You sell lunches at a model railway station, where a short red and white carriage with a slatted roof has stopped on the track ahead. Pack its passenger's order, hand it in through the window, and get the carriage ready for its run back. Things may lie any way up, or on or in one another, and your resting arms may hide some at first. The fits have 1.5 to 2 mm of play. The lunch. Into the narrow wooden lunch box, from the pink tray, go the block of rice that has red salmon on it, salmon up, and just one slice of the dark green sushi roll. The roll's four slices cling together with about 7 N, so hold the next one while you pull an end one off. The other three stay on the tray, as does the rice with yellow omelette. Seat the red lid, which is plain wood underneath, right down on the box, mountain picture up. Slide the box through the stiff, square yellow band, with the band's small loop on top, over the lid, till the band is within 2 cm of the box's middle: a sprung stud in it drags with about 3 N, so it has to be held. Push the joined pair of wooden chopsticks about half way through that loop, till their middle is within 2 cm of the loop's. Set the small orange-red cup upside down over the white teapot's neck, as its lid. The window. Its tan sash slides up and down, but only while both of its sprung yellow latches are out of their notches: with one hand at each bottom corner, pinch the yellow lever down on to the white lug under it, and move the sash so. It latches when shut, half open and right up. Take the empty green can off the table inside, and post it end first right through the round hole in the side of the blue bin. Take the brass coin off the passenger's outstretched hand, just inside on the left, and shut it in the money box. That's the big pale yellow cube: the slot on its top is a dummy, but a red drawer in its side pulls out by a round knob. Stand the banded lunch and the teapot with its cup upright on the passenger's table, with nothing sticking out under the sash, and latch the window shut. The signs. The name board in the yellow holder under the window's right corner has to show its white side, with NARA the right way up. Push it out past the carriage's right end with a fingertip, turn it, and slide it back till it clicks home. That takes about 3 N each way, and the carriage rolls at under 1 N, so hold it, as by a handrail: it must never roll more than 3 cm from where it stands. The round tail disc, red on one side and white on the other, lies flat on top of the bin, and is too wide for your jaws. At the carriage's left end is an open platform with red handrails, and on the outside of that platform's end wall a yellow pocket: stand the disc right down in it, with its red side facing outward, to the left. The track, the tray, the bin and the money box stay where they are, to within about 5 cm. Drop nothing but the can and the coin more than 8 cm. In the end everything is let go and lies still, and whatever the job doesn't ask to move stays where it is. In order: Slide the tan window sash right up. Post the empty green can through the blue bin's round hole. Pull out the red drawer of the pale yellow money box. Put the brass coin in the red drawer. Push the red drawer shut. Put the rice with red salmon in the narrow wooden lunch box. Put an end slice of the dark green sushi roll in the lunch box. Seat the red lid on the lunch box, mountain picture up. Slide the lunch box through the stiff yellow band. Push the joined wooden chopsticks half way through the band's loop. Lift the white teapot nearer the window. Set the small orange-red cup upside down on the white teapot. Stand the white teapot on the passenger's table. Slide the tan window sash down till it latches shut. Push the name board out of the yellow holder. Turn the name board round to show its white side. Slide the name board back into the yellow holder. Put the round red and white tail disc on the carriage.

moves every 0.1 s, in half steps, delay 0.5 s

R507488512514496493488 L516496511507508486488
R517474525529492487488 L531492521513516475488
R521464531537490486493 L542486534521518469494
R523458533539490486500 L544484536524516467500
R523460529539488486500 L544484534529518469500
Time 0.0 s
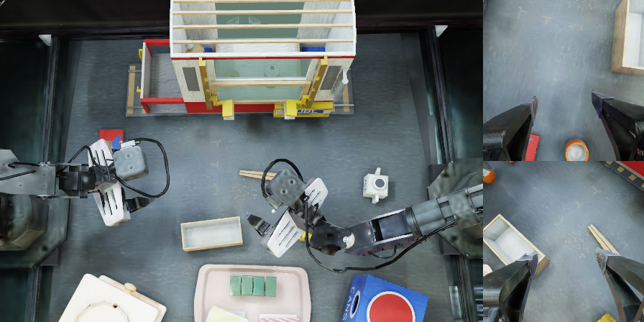C574 R510721292435563542562512578060 L456726300555582515531496405060

R523464529539488486500 L543484532533518471500
R523470527539488486500 L541486532537512476500
R523472527539488486500 L539486532537508480500
R521476527539488486500 L533488530537506484500
R521478527539488486500 L531488523541506488500
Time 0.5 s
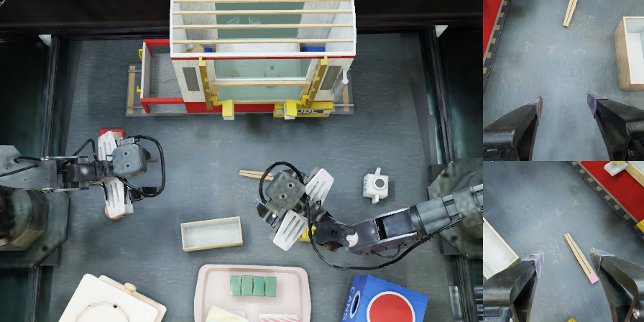C574 R514717299439560553556485581049 L463725306571568517520505402049

R521482527541486486500 L529488519542504492500
R521484527541486486500 L531488517542504494500
R521484527541486486500 L529486517542502498500
R521486527541486484500 L533482520544500498500
R523490529541488484500 L535478518544498498500
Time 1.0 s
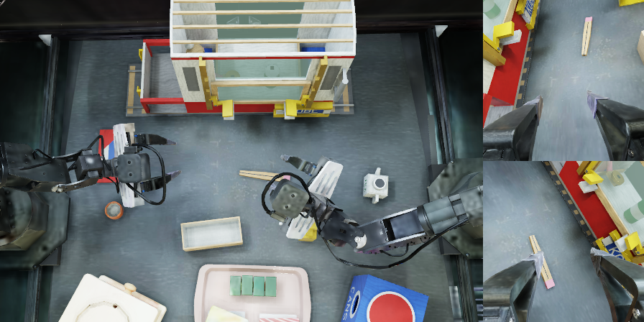C574 R519714306442551564544454577049 L471723314582551528512532406049

R523490531541488484500 L531480515544498500500
R523496531541488484500 L529482513544496502500
R522498535541490484500 L527482515544494504500
R524504537541490484500 L527480515542492504500
R524508537541490484500 L527480513542492504500
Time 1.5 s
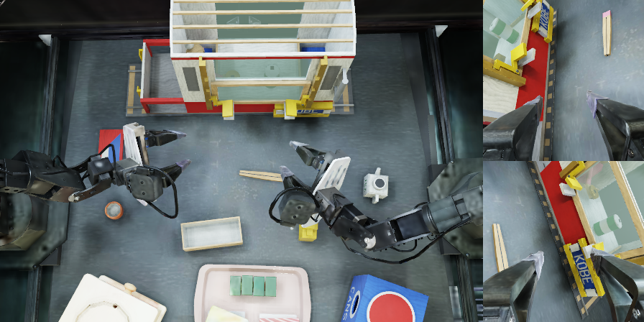C574 R524712313441538571528427562049 L476722319582540541508563423049

R522514535541488482500 L527482513542490506500
R523516533539490482500 L526482509538490506500
R517510523529494489500 L520482505526492503500
R513508519522494493500 L514484503520494501500
R513510517520494493500 L514484503518494501500
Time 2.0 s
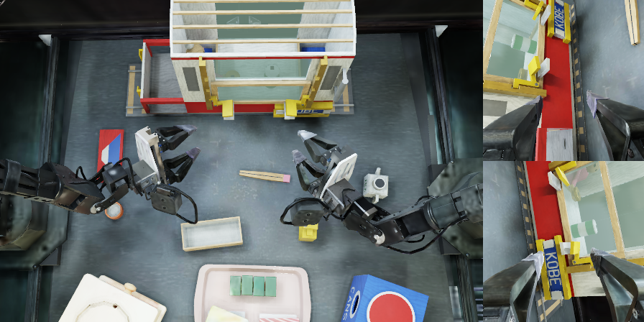C574 R529712320438524574512409539049 L481720323578528556505586450049

R515512519518496493500 L516484501518494501500
R511508517516496495500 L514484499516496501500
R511508515514498497500 L514484497512496499500
R510502510508500498500 L514486501518494501500
R508502506 L516484503524490505500
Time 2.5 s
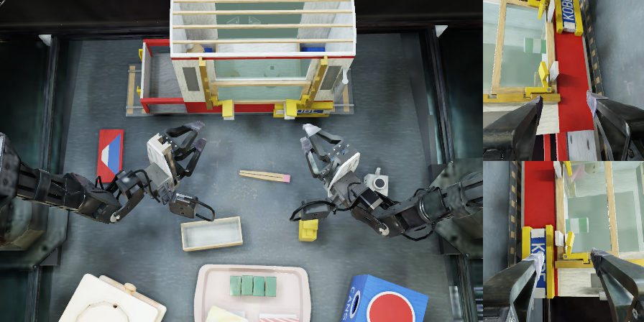C574 R533715325434513574499401516049 L484719326572519566500596472049

R506500504 L518482503524490505500
R506498504 L514484499514496499500
R504498502 L508486496506498496500
R506498504 L506488496
R504498502 L508486494
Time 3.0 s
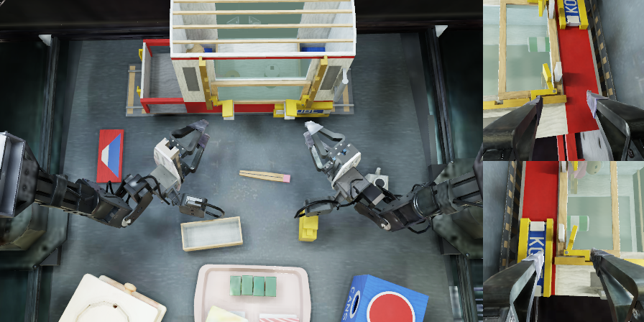C574 R534716328433509573494400506049 L485719328568514572496599486049

L508486492
L506486492
L506486494
L504490496
L502490498
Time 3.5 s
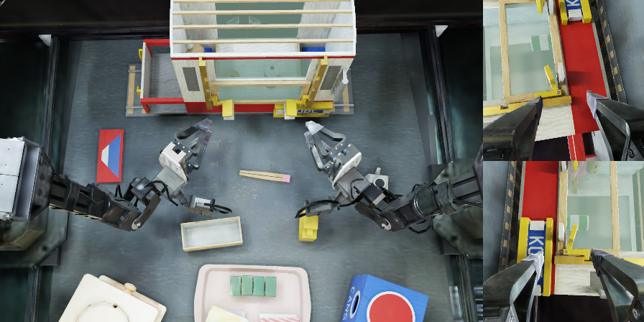C574 R534716328433508573494400506049 L486718329564510576493600494049

L500494500
L500496500
hold
hold
hold
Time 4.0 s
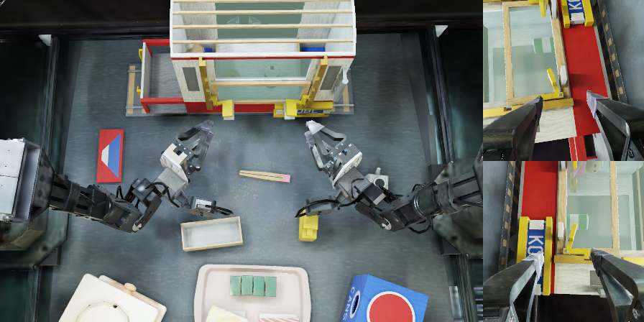C574 R534716328433508574495400506049 L487718328565508576494600494049

hold
R481500515498498502500 L515500521
R467500529498496504500 L524500537500500498500
R460498536498498504500 L526504547
R461496528498496506500 L520510547500496500500
R463496520498496504500 L518512535
R469496517 L515514527
R473496513 L513512525
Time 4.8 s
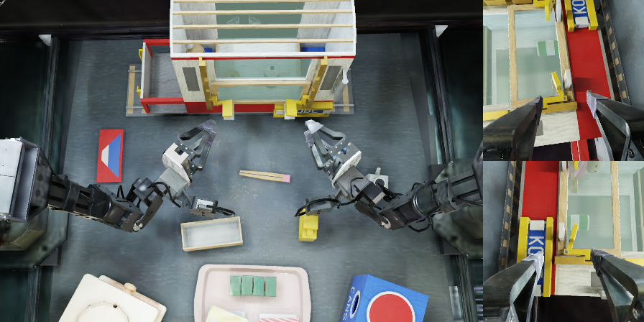C574 R534717329432508573494400506049 L489716328566507575496600494049

R475496511 L509514522
R477494511 L509512520
R480494509 L507514518
R490496504 L504512510
R498500502 L502512502
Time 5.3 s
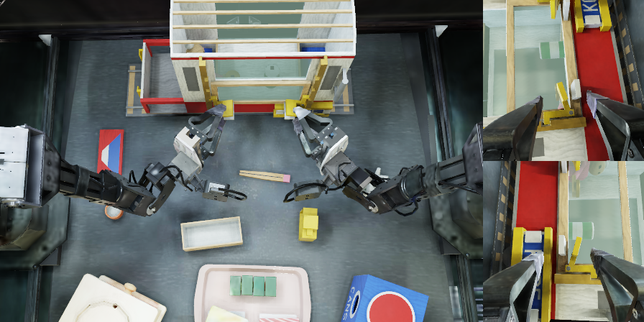C574 R528717335432509572496400508049 L494715335565506575498600494049

L500512500
L500510502
R498496500 L500512502
L500510502
L500512502
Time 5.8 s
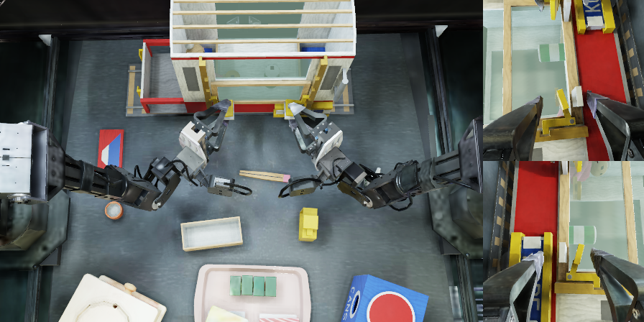C574 R526718337431509572496400508049 L496716338565506576498600494049

L500512502
L498508502
L500506502
hold
hold
hold
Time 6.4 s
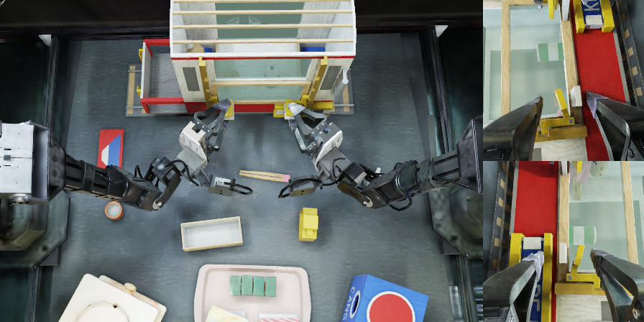C574 R526718337431508572496400507049 L496716338565506576498600494049

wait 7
R498498500500500500460 L500500498500502498460
R500500500500500498460 L498500500500500498460
R500500500500500498466 L500498500500500498466
R498504500500500498484 L498500500498500500485
R500504500500500498485 L498500502498500500485
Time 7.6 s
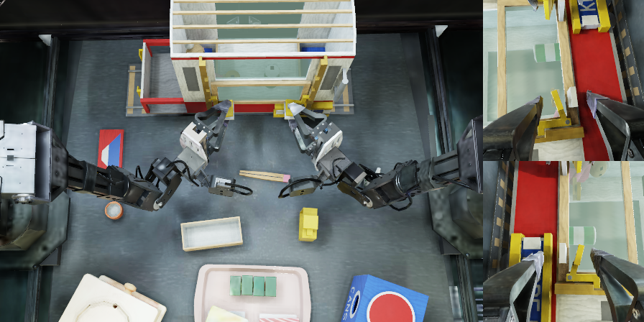C574 R526718337431508572496400507049 L496717338565507576497600494049

R500504500500500498485 L498498500500500500485
hold
hold
hold
hold
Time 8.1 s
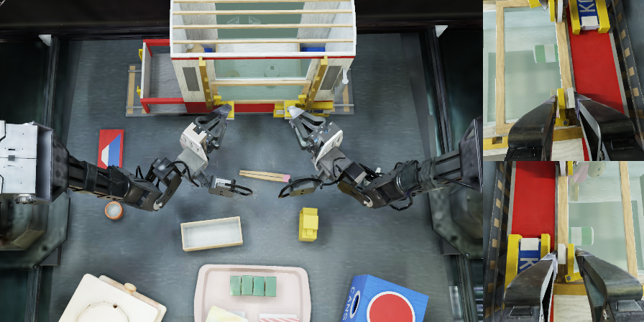C574 R526717337431508572496400507016 L496717338565507576497600494016

hold
R504478500 L494476500
R510454502500502500490 L488450499
R510436502 L490436498
R508434502 L494434496500500498490
R506434502498502502490 L498430496
R506436502 L502430494498500496490
R506442502 L502438496
R510448504 L502444494
R508458504 L502452494
R508464502 L502462494
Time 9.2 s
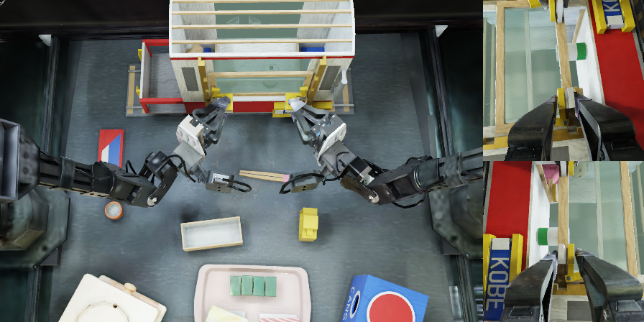C574 R525706337431508572496400507016 L495707338566507575497600494016

R506484502 L504478498500500498490
R506498502500502500490 L504496502500498500490
R506498504 L502496504
R506496504 L504494502
R504500502 L502494502
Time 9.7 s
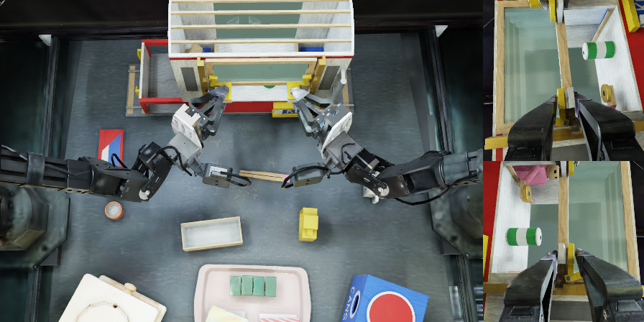C574 R525695337430508571495400507016 L495695337566507575497600494016

R506498502 L504494502
R504500502 L502494502
R506498504 L504494500
R506498502 L504494500
R506498502 L502496502
R506500502 L504494500
R506498502 L502496502
R506498504 L502494502
R506498504 L504494502
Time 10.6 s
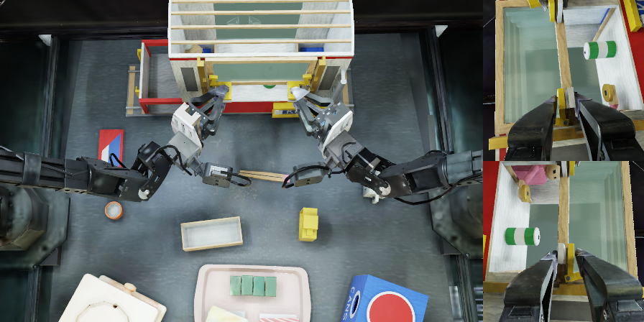C574 R525694337430509571495400508016 L495695337566508575497600493016

R504498504 L502496502
R504498502 L504496500
R504498502 L502494502
R506498504 L502496502
R504498502
R504498502 L502494500
R504498502 L500496502
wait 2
R502498502500500502533 L500498502502500500533
R502500502500502502533 L500496502502500500533
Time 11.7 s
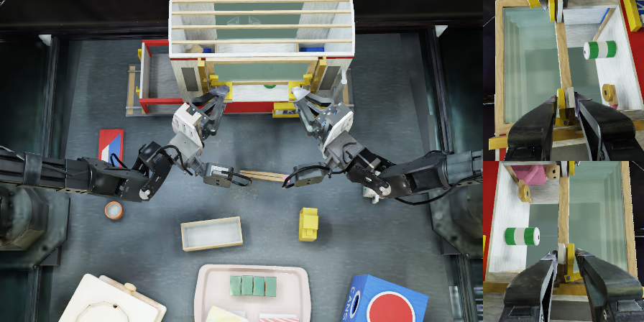C574 R525694337430509571495400507016 L495695337565508575497600493016

R500500500498500500525 L500500500500500500525
R498502498498498498506 L502506496498502502506
R496502496 L502506494
L502506494
L500504496
R513492475500500502500 L479502475
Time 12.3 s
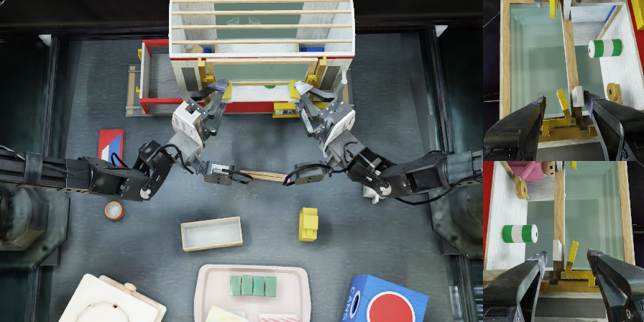C574 R526694338432508573496400507044 L495693338564506576498600494045

R530486451 L460500452
R541484430500500504500 L449500434
R530474423496502510500 L462506454
R517466425493506514500 L479508477
R509462424493506516500 L490512496
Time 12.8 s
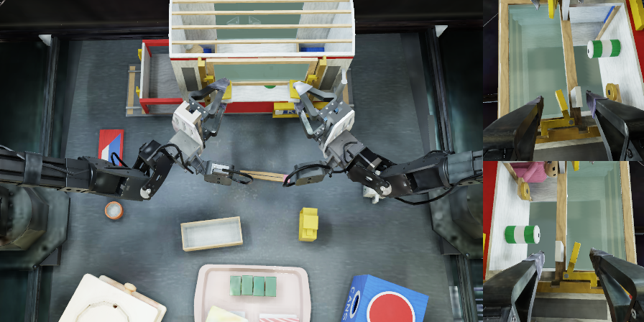C574 R527694338432509572496400508047 L495694338565506576498600493048

R497454424491508520500 L494510500
R491448424489510524500 L494510498502500506500
R487448425489510526500 L494510498
R485450423489512530500 L496508498
R485454423487514531500 L498504498
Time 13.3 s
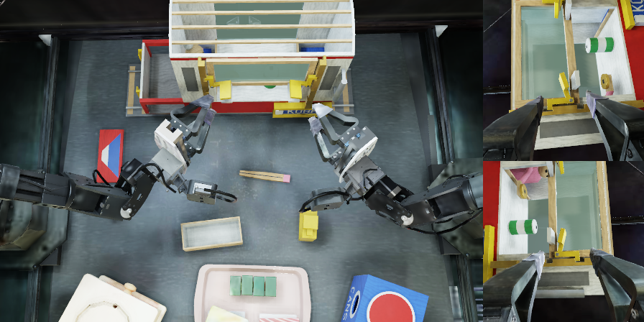C574 R533689324433507574501401510047 L489692330565506576499600493048

R487464435489512526500
R486470445487512529500
R484474451484514535500
R480484465484516539500
R481494477484516539500
